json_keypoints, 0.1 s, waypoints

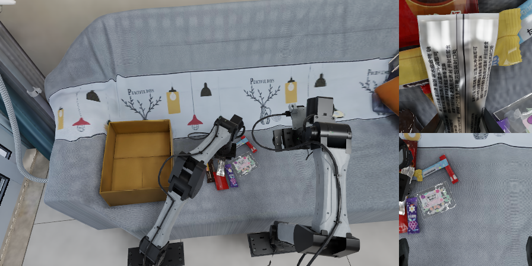R 273 -271 303, 48 1 -88, 2 -100 -1, 98. L 360 -77 25, -2 1 -100, -24 -97 0, 26. Camera -89 48 985, 53 -3 -85, -10 -99 -3
{"right": {"points": [216.0, -272.9, 408.9, 272.1, -212.0, 303.8, 274.0, -330.2, 302.9]}, "left": {"points": [362.6, -78.2, 144.8, 354.5, -99.5, 24.8, 365.7, -54.5, 25.0]}}

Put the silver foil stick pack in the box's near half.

{"right": {"points": [215.9, -272.8, 408.9, 272.1, -212.0, 303.9, 273.9, -330.2, 302.9]}, "left": {"points": [362.5, -77.9, 150.4, 356.0, -97.2, 30.3, 366.2, -56.0, 30.6]}}
